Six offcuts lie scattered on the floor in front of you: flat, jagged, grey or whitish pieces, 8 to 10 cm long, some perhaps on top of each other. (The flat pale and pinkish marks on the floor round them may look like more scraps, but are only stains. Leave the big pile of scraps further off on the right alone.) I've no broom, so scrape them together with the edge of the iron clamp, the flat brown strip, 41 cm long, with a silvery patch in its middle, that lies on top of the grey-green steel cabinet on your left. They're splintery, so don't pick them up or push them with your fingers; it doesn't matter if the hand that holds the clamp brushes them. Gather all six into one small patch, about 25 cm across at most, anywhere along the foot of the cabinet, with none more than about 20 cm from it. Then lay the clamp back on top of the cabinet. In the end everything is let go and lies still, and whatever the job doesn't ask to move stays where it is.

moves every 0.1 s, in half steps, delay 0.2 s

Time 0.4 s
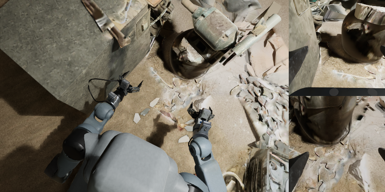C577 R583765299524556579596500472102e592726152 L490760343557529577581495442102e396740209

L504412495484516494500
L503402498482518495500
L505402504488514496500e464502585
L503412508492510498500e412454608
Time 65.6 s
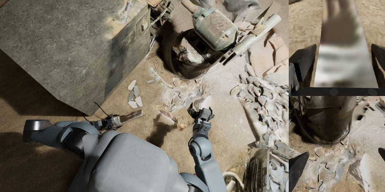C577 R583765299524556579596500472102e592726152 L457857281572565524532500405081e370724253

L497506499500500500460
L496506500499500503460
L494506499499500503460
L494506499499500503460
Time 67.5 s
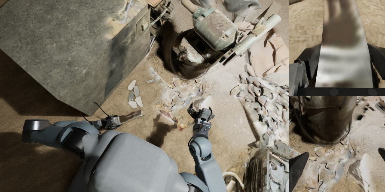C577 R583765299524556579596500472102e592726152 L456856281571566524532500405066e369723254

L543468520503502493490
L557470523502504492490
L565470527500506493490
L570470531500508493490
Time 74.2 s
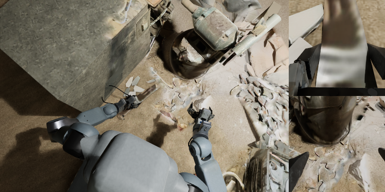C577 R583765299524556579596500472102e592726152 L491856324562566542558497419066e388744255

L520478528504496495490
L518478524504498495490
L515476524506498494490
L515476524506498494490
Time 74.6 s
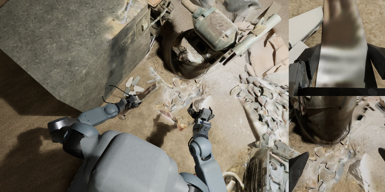C577 R583765299524556579596500472102e592726152 L492856325561567543559497420066e389745255

L517476523506498494490
L516476521503500493490
L516478521503500493490
L514478522504498495490
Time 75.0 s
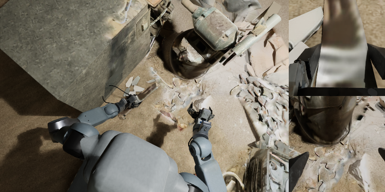C577 R583765299524556579596500472102e592726152 L492856325562566543559497420066e389745255

L513476525506498494490
L517476523506498494490
L518476521506500494490
L516476521504500495490
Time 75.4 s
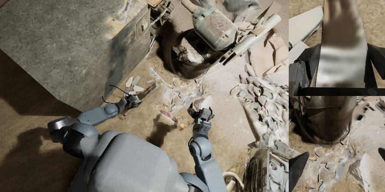C577 R583765299524556579596500472102e592726152 L492856325561566543560497420066e389745255

L516476521503500493490
L516476521504498495490
L518476521506498494490
L518474521506498494490
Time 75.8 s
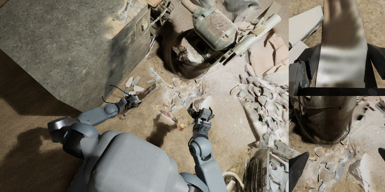C577 R583765299524556579596500472102e592726152 L491856325561567543560497420066e389745255

L519474519505500492490
L517476520503500493490
L517476520503500493490
L514476522506498494490
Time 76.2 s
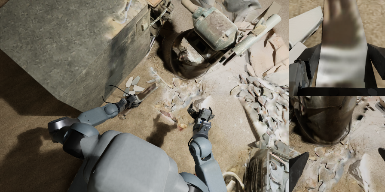C577 R583765299524556579596500472102e592726152 L492856325562566542559497420066e389745255

L515476524506498494490
L517476523506498494490
L517478520504500495490
L516478518504500495490
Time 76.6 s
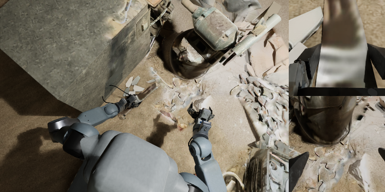C577 R583765299524556579596500472102e592726152 L492856325561566543560497420066e389745255

L516476521504500495490
L516476521504500495490
L517476520505500492490
L520474520505500492490
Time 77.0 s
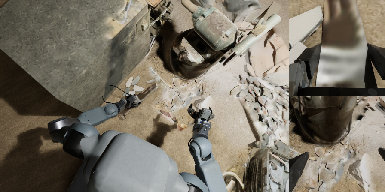C577 R583765299524556579596500472102e592726152 L491856325561567543559497420066e389745255

L518476521506498494490
L516478521504498495490
L517476520504500495490
L516476518503500493490
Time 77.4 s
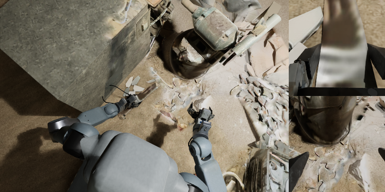C577 R583765299524556579596500472102e592726152 L492856325561566543560497420066e389745255

L517474520505498492490
L518474521506498494490
L518476521506498494490
L519476519503500493490
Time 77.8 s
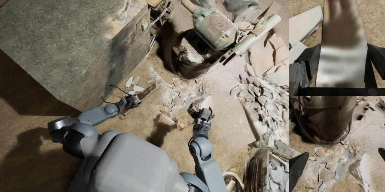C577 R583765299524556579596500472102e592726152 L491856326561566543560497420066e389745255

L519476519503500493490
L517476520504500495490
L515476524506498494490
L517474523506498494490
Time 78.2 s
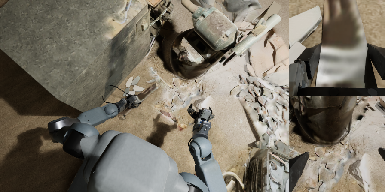C577 R583765299524556579596500472102e592726152 L492856325561567542559496420066e389745255

L518474521506500494490
L517476520504500495490
L517476520503500493490
L517474520505500492490
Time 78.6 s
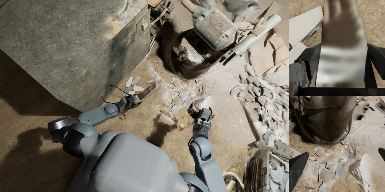C577 R583765299524556579596500472102e592726152 L492856325561567543559497420066e389745255

L518474521506498494490
L517476523506498494490
L516476518504500495490
L518476517503500493490
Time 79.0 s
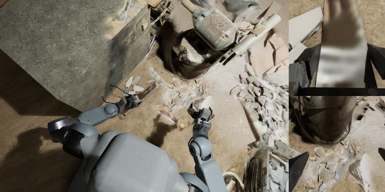C577 R583765299524556579596500472102e592726152 L492856326561566543560497420066e389745255

L517476520504500495490
L519476519506500494490
L518474521506498494490
L520474520505498492490
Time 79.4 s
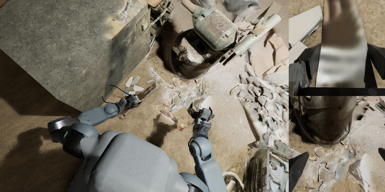C577 R583765299524556579596500472102e592726152 L491856326561567543559497420066e389745255

L519476519503500493490
L518476517503500493490
L517476520504498495490
L516476521506498494490
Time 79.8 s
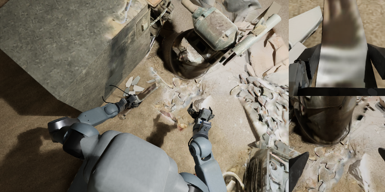C577 R583765299524556579596500472102e592726152 L492856325561567543559497420066e389745255

L517474520505500492490
L519474519505500492490
L517478520504498495490
L516478521504498495490
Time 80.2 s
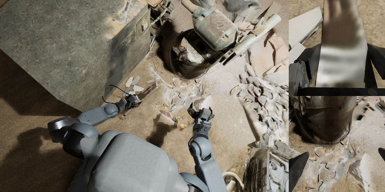C577 R583765299524556579596500472102e592726152 L492856325562566543559497419066e389745255

L516476518504500495490
L519476519505500492490
L517476520505500492490
L517476520504500495490
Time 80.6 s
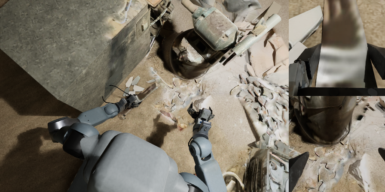C577 R583765299524556579596500472102e592726152 L492856325561566543560497420066e389745255

L516476521504498495490
L517474520506498494490
L520474520505500492490
L519474519505500492490
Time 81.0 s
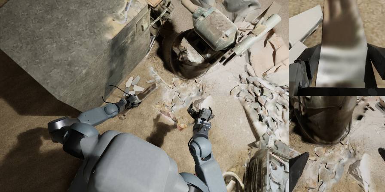C577 R583765299524556579596500472102e592726152 L491856326561567543560497420066e389745255

L517474520504500495490
L517476523504498495490
L518476521505498492490
L520474520505498492490
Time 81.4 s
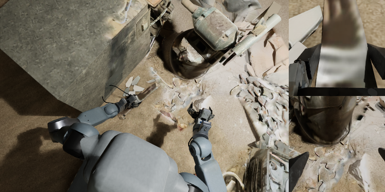C577 R583765299524556579596500472102e592726152 L491856325561567543559497420066e389745255

L517476520506500494490
L516476521504500495490
L516476521504498495490
L517476520504498495490
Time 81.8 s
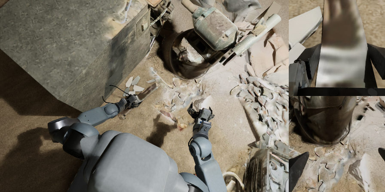C577 R583765299524556579596500472102e592726152 L492856325561567543559497420066e389745255

L520474520505500492490
L521474518505500492490
L519474519505500492490
L516476521504498495490
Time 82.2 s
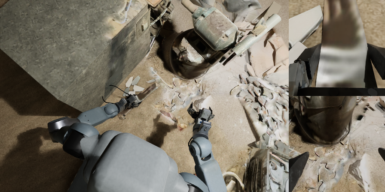C577 R583765299524556579596500472102e592726152 L492856325561566543559497419066e389745255

L517476520504498495490
L517476520503498493490
L519474519505500492490
L520474520505500492490
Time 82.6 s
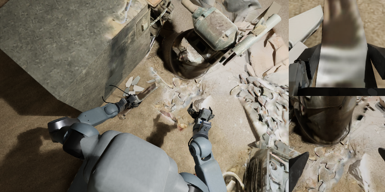C577 R583765299524556579596500472102e592726152 L491856325561567543560497420066e389745255

L518476521506500494490
L516476521504500495490
L516476521504498495490
L516476521506498494490
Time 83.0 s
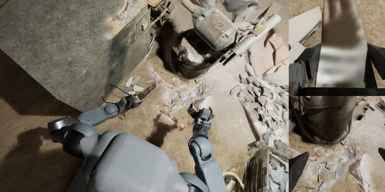C577 R583765299524556579596500472102e592726152 L492856325561566543559497420066e389745255

L520474520505498492490
L521474518505500492490
L518476517503500493490
L517476520504500495490
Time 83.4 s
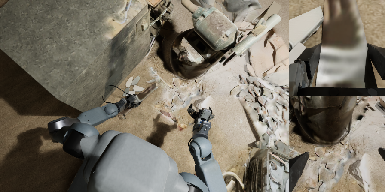C577 R583765299524556579596500472102e592726152 L492856325561566543560497420066e389745255

L516476521504498495490
L516476521506498494490
L520474520505500492490
L519474519505500492490
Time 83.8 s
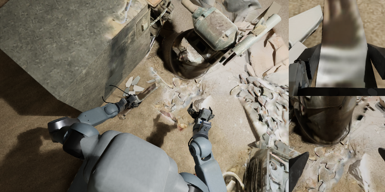C577 R583765299524556579596500472102e592726152 L491856326561567543560497420066e389745255

L517476520504500495490
L516476521504498495490
L516476521506498494490
L518474521505500492490
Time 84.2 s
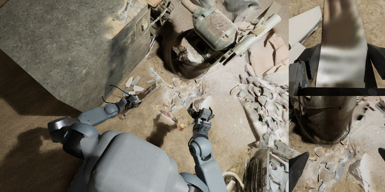C577 R583765299524556579596500472102e592726152 L491856325561567543560497420066e389745255

L519474519505500492490
L517476520504498495490
L516476521504498495490
L519476519505500492490
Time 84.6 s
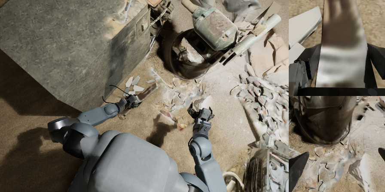C577 R583765299524556579596500472102e592726152 L492856326561567543560497420066e389745255

L520474520505500492490
L517476520504498495490
L515478519504498495490
L520474520505500492490
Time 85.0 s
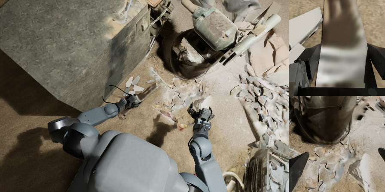C577 R583765299524556579596500472102e592726152 L491856325561567543560497420066e389745255

L520474520505500492490
L517476520506500494490
L516476521504498495490
L516476521504498495490
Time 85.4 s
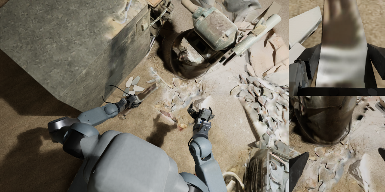C577 R583765299524556579596500472102e592726152 L492856325561566543559497420066e389745255

L517476520503500493490
L520474520505500492490
L518474521506498494490
L517476523506498494490
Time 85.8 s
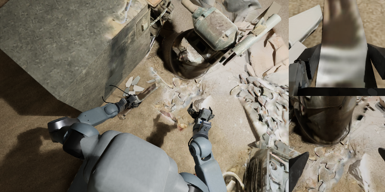C577 R583765299524556579596500472102e592726152 L492856325561567542559496419066e389745255

L519476519505500492490
L525476520505498492490
L527476523504496495490
L539476527504490495490
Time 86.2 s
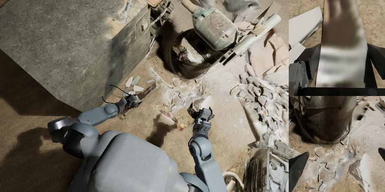C577 R583765299524556579596500472102e592726152 L492856325561566543560497420066e390745255

L551470532505486492490
L565472532505484492490
L568472532503482493490
L570472536503480493490
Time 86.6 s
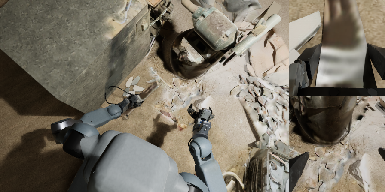C577 R583765299524556579596500472102e592726152 L497856327557566548566497425065e395749253

L566474534504480495490
L558476532504480495490
L551476536504480495490
L541478535504478495490
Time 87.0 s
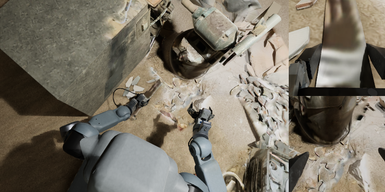C577 R583765299524556579596500472102e592726152 L508855330550566555576497435065e404754250

L534476535506478494490
L528476532506480494490
L524476530504480495490
L518476531504478495490
